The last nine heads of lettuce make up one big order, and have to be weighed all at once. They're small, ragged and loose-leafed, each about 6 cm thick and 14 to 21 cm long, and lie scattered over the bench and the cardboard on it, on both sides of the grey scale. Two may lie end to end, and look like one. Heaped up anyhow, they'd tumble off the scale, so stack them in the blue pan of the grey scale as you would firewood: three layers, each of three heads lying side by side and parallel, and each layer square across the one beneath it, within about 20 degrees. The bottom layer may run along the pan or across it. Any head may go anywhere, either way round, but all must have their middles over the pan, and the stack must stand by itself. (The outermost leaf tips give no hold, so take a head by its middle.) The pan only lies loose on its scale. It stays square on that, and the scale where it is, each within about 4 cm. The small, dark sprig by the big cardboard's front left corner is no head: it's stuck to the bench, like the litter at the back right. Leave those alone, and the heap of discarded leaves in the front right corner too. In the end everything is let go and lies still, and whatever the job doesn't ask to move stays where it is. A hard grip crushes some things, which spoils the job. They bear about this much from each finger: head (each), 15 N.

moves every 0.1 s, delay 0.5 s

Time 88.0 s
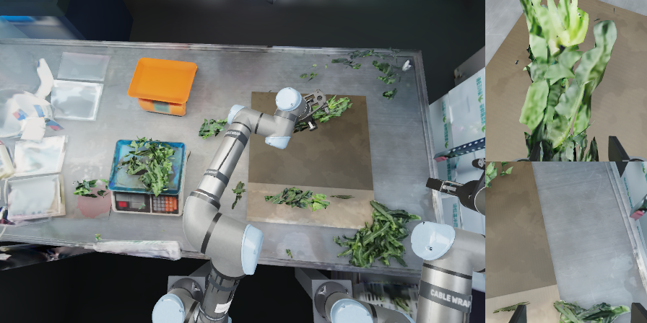C575 R642691279510593536596500473087 L560749361543589517537499407058

L371474521500483500500
L401480513500487500500
L364475508501482500500
L393480504501486500500
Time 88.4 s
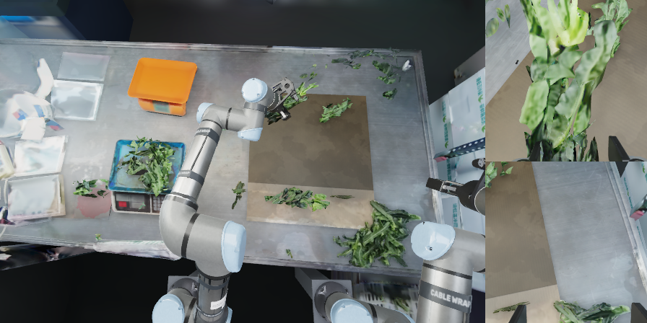C575 R642691279510593536596500473087 L527743371540589523551500414058

L341473495501479500500
L374478493500483500500
L336475478500477500500
L374481479500482500500
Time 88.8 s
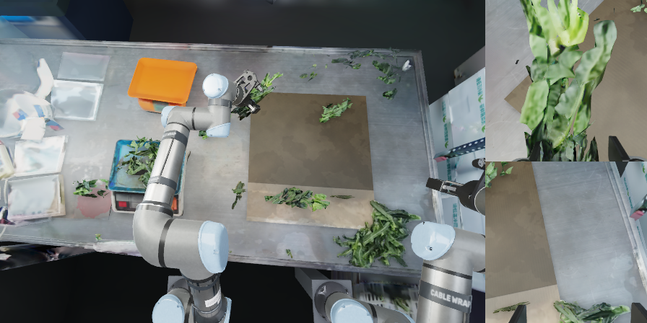C575 R642691279510593536596500473087 L500738375537589528561499421058

L344479462500477500500
L382484467501482500500
L358483450501477500500
L393487459501483500500
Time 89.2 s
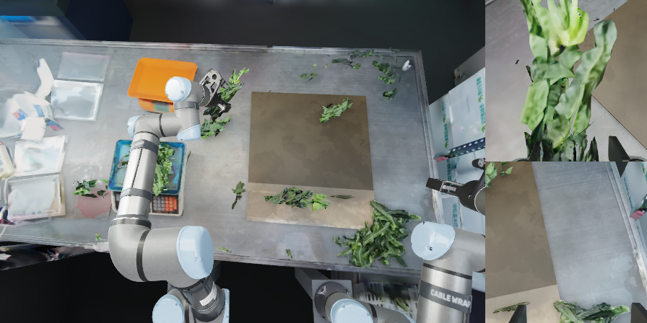C575 R642691279510593536596500473087 L464732373532589534573500432058

L374486441500478500500
L406490453500484500500
L392490436500480500500
L387492424500478500500
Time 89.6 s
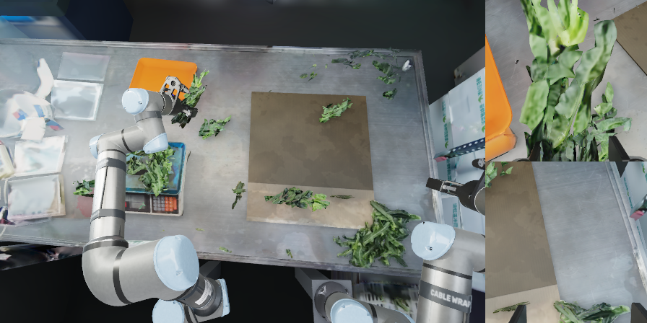C575 R642691279510593536596500473087 L430728364526588539584500446058

L409493436500482500500
L410495428500480500500
L418497427501481500500
L425498427501481500500
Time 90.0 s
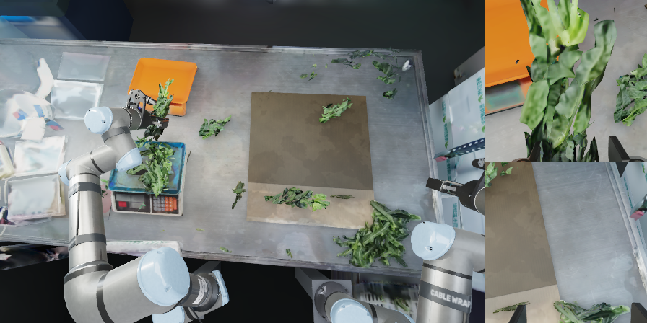C575 R642691279510593536596500473087 L406725353520588542591500458058

L436499434501483500500
L453500448500487500500
L470500466500492500500
L483499480500495501500
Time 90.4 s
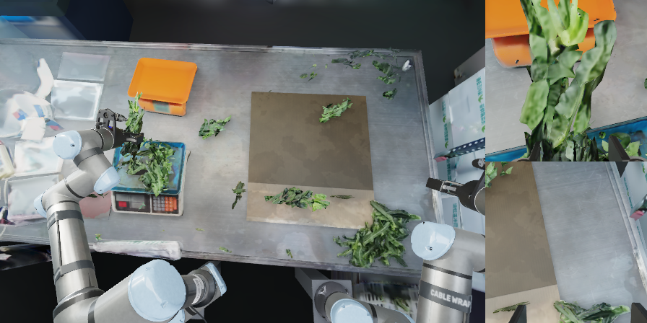C575 R642691279510593536596500473087 L381724333512589545597499475058

L492499489
L497499495
L498499497
L499499499
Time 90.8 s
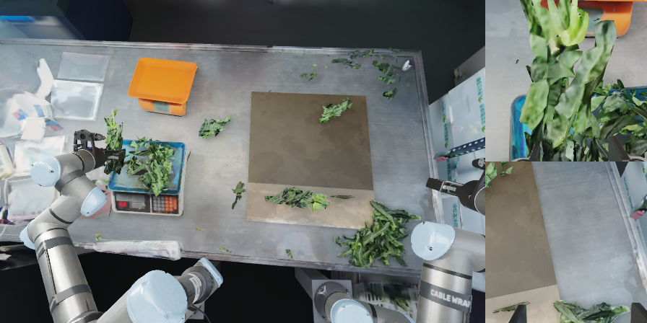C575 R642691279510593536596500473087 L367724318506588547599499488058

hold
hold
L499511501
L499539501
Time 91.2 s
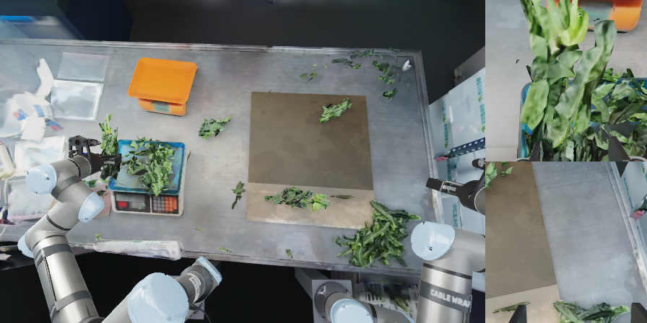C575 R642691279510593536596500473087 L365724315505588547600500490058

L500565501
L501573500
L501559499
L502540499
L501523499
L501512500
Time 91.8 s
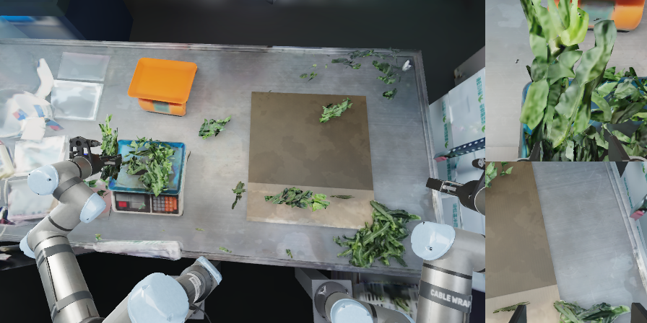C575 R642691279510593536596500473087 L365727315504588547600501491058

L501506500
L500504500
L500502500
hold
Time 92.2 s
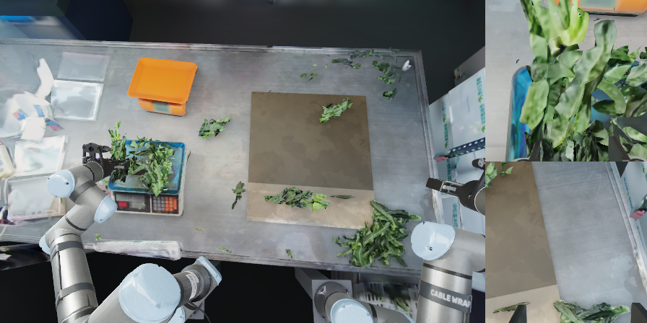C575 R642691279510593536596500473087 L365741315504588547600501491058

hold
hold
L500502500
L500506500
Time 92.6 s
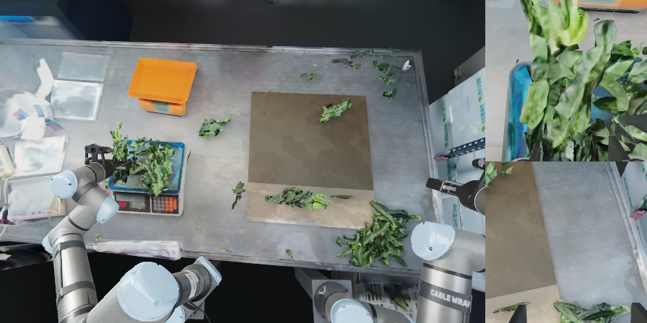C575 R642691279510593536596500473087 L365743315504588547600500491058

L500506500500500500506
L500505500500500500506
L500503500500500500506
L500501500500500500505
L500494500
L500488500
L500482500
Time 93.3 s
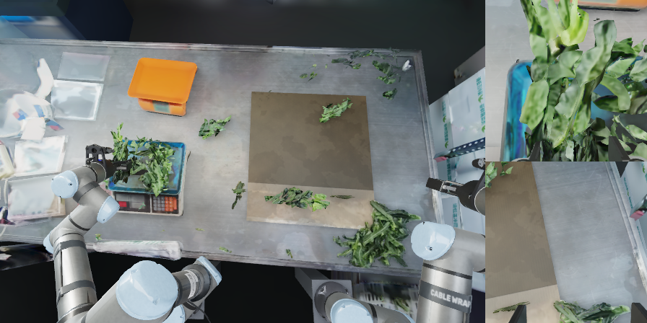C575 R642691279510593536596500473087 L365745315504588547600500491058

L500477500
L500475500
L500474500
L500473500
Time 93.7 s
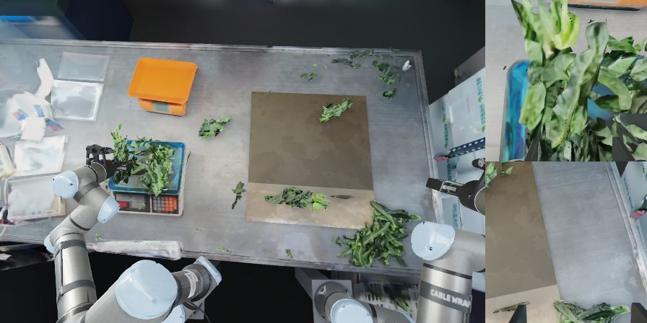C575 R642691279510593536596500473087 L365745315505588546600500491063

L500476500
L500476500500500500524
L500476500500500500524
L500475500500500500524
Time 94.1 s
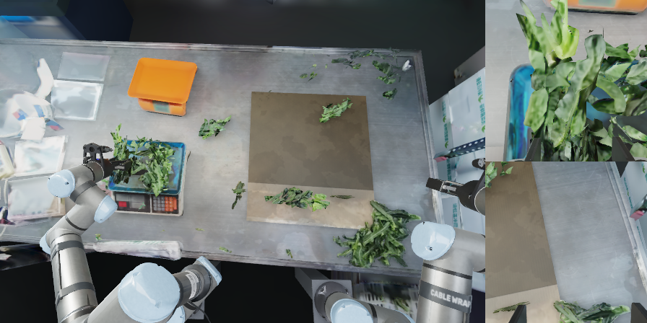C575 R642691279510593536596500473087 L365740315505588546600500491063

L500474500500500500524
L500478500500500500508
L500478500
L500478500
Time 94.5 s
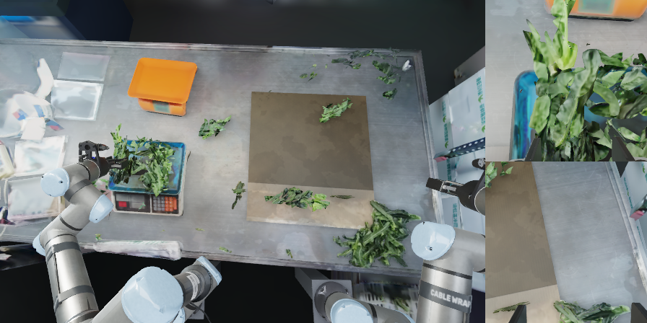C575 R642691279510593536596500473087 L365734315505588546600500491064

L500476500
L500474500
L500478500
L500484500
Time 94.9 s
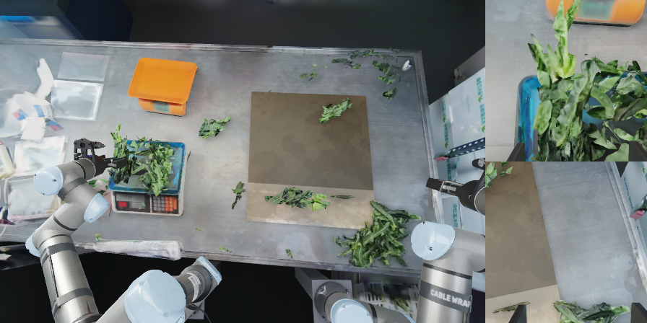C575 R642691279510593536596500473087 L365729315505589546600499491087

L500490500
L500494500
L500496500
L500497500
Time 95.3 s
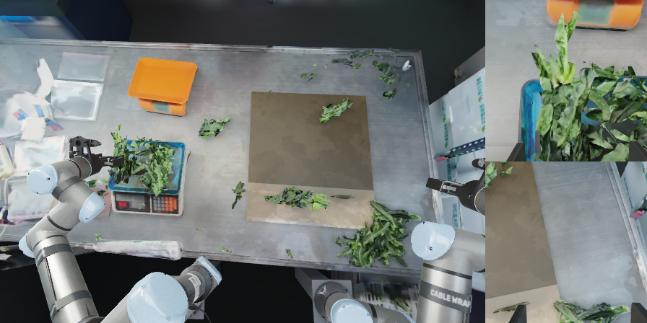C575 R642691279510593536596500473087 L365724315505589546600499490087

hold
hold
hold
hold
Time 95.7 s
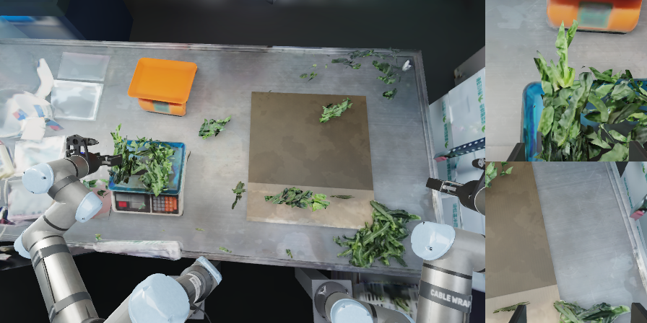C575 R642691279510593536596500473087 L365722315505589546600499490087

L505502502500501500500
L518505507499505501500
L538509514498511502500
L564515522496518503500
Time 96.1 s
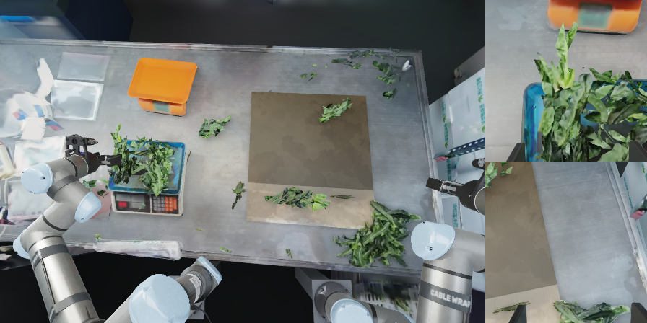C575 R642691279510593536596500473087 L365721315505588546600500490087

L591522527494525504500
L618527530492532505500
L599522523493526504500
L618525520492531506500
L636528514491536507500
L612524509493530506500
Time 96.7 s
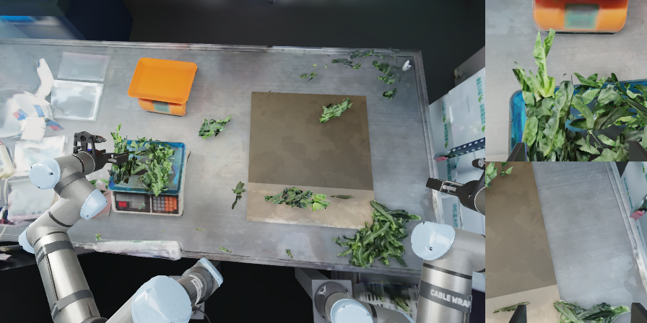C575 R642691279510593536596500473087 L375723319508589544598501481087

L634528502492536508500
L600521498495527506500
L624526489494533508500
L646530477493540509500
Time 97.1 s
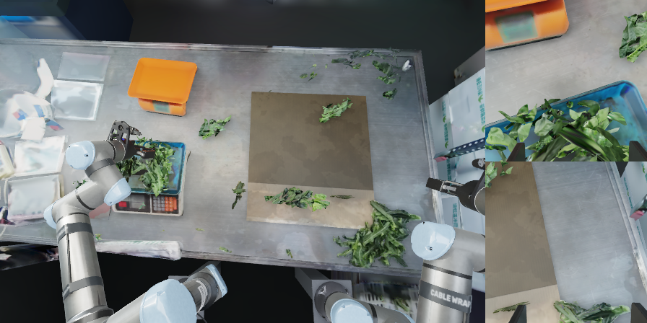C575 R642691279510593536596500473087 L402729326514593535590503457087

L622525479494533508500
L640529465493539509500
L603522471495529507500
L619525457495535509500
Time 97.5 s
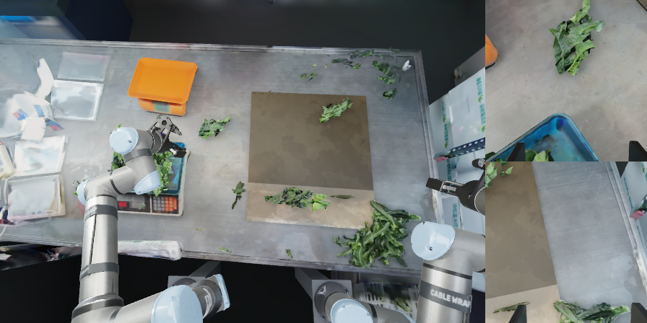C575 R642691279510593536596500473087 L427734328517595527577504436087

L632528443495540510500
L607523450496533508500
L616525437496537510500
L615526427497538510500
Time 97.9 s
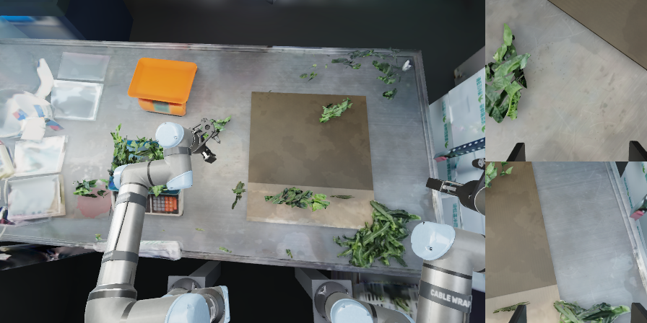C575 R642691279510593536596500473087 L463741324516597515552505414087

L590521440497530508500
L591522433498531509500
L584521430498531508500
L580520429498530508500
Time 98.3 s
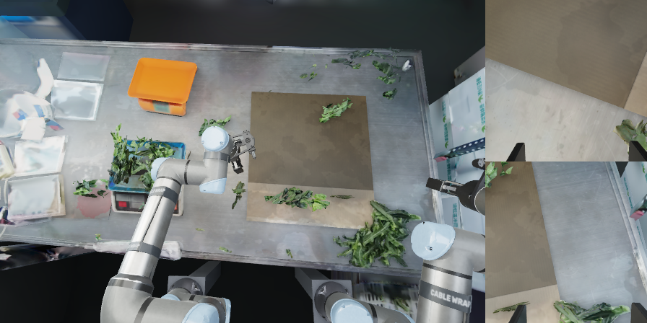C575 R642691279510593536596500473087 L491746313513599507525504403087

L569518434498527507500
L552514448499521506500
L533510465499514504500
L519507479500508503500
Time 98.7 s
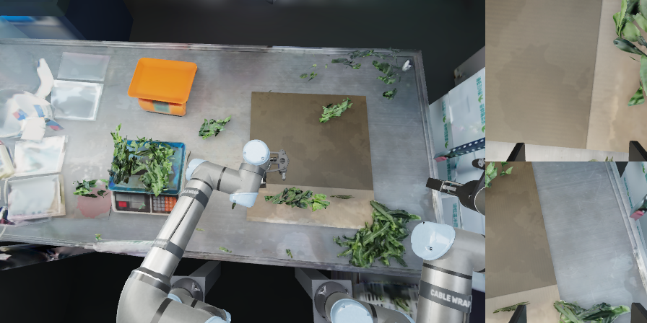C575 R642691279510593536596500473087 L515751299506600502497502400087

L510504489500504501500
L505503494
L503502497
L501502498
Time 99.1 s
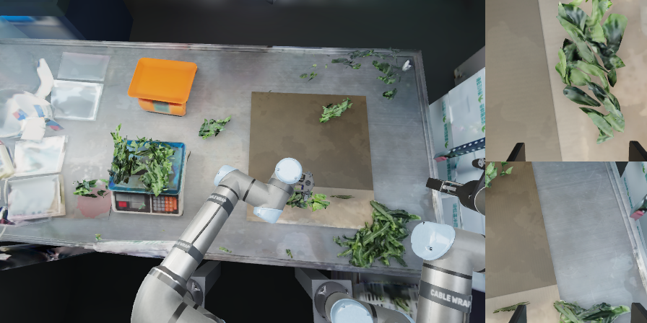C575 R642691279510593536596500473087 L531755285501600500476500403087

L501502499
L500502499
hold
hold
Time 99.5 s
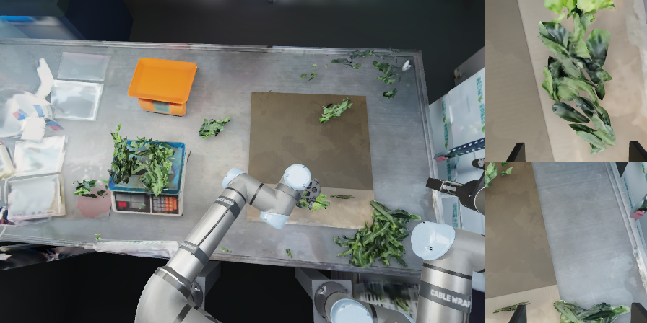C575 R642691279510593536596500473087 L534755283500600500473500404087

hold
hold
hold
L505514500
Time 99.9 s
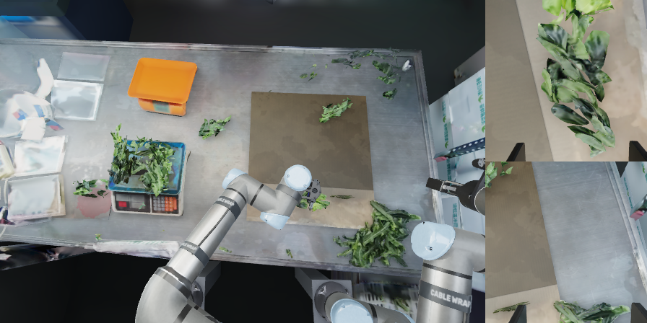C575 R642691279510593536596500473087 L534756282500600500473500404087

L517547496
L527579491
L529587488500499500500
L523570489
L515546491
L508525494
L504512497
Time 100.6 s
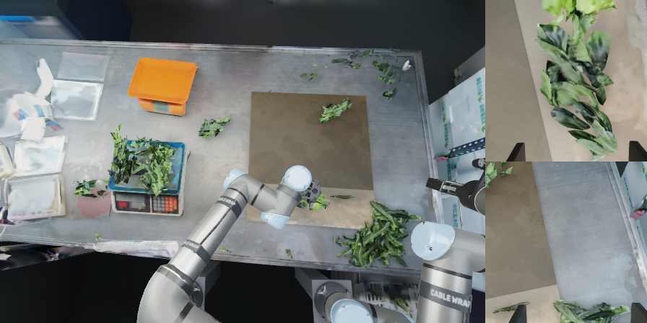C575 R642691279510593536596500473087 L535760282500600500473500404087

L502506498
L501503499
hold
hold
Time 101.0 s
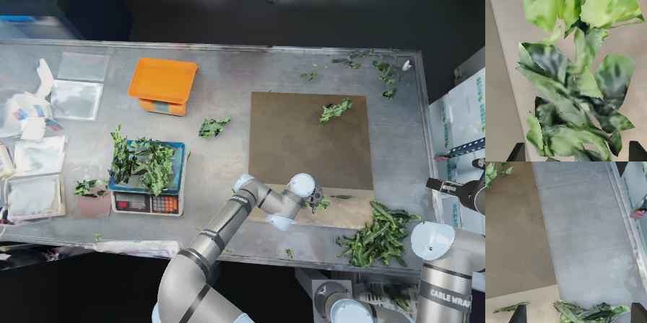C575 R642691279510593536596500473087 L541778280500600500474500404087

hold
hold
hold
L500500501500500501470
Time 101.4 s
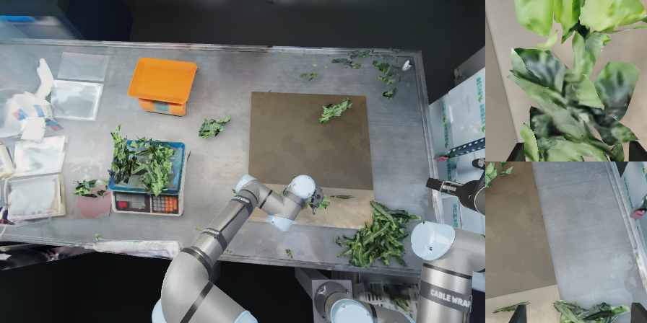C575 R642691279510593536596500473087 L542780279500600500474500403087

L500501501500500501470
L500502501500500501470
L500503501
L500503500500500500487
L500503500
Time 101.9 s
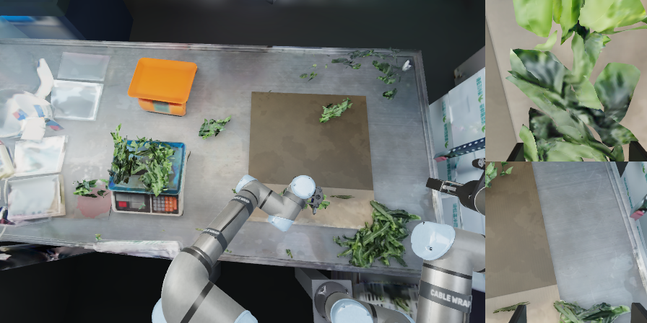C575 R642691279510593536596500473087 L542780279500600500474500403087

L500503500
L500503500
L500503500
L500502500
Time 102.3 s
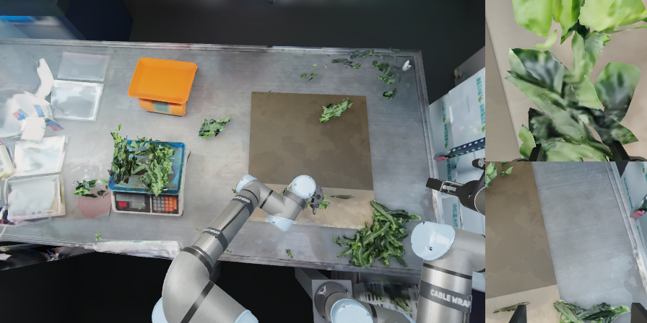C575 R642691279510593536596500473087 L542780279500600500474500403058

L499502500
hold
hold
hold
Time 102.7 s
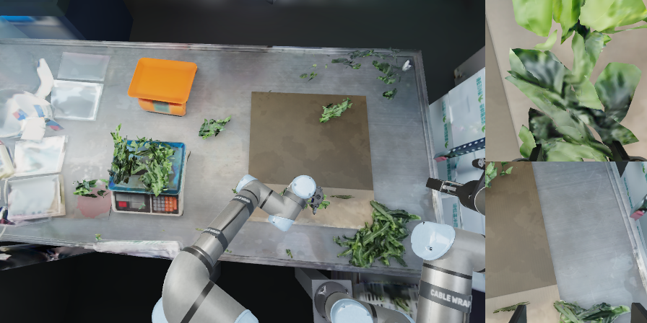C575 R642691279510593536596500473087 L542780279500600500474500404058

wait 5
L489487504
L465455511
L441425516
L435416516
L447433511
L464456506
L480476503
L490488501
L495494501
L497497500
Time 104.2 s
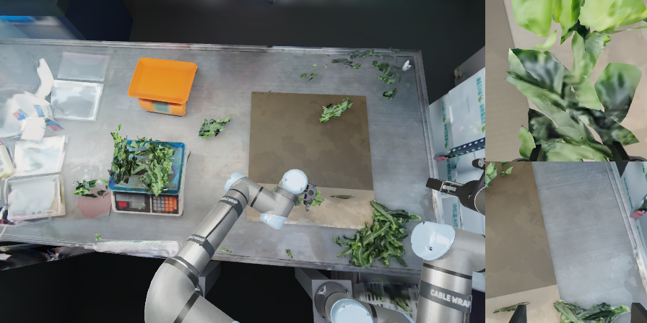C575 R642691279510593536596500473087 L531767282500600500474500404058

hold
hold
L502502500
L502502500
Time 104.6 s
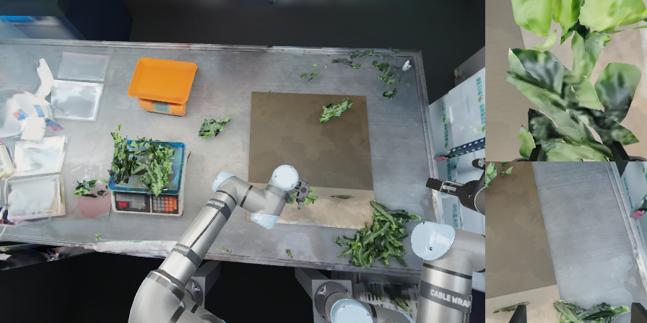C575 R642691279510593536596500473087 L524758283500600500474500404058

L502502500
L502502500
L502501500
hold
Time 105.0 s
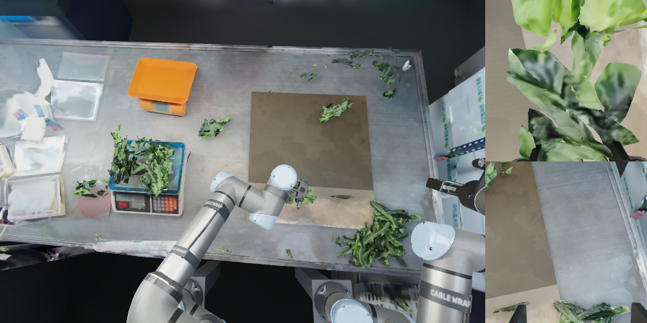C575 R642691279510593536596500473087 L524758283500600500474500403058

hold
hold
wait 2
L494498505500498500500
L481492519500491500500
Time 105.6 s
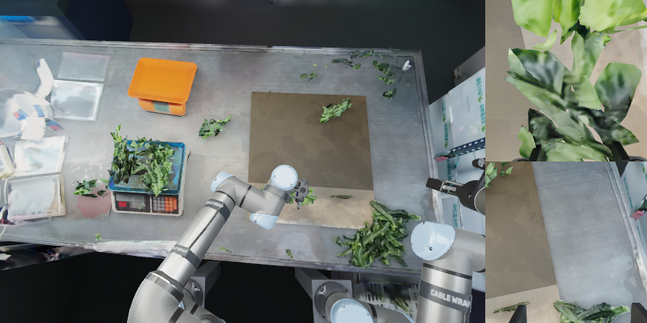C575 R642691279510593536596500473087 L524758283500600500474500403058

L458483540500482500500
L430472563500470500500
L398460582500458500500
L412466568500464500500
L388458574500457500500
L414468553500467500500
L385459559500458500500
L409468543500468500500
